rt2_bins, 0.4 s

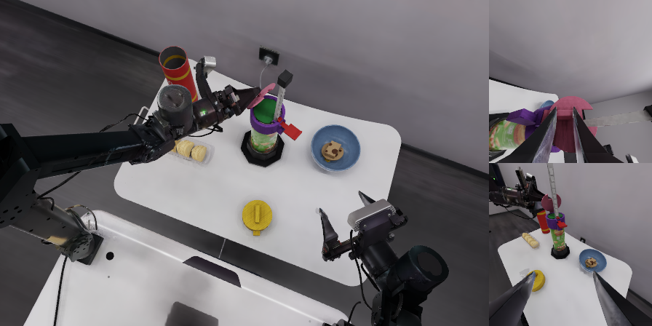R 257 -211 242, 69 64 -34, 68 -73 0, 87. L 420 39 269, 77 -62 -16, -16 -42 89, 24. Camera 75 -68 912, 28 10 -95, 34 -94 0

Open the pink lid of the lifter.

0 128 128 128 128 128 128 0 131 135 127 75 149 126 193
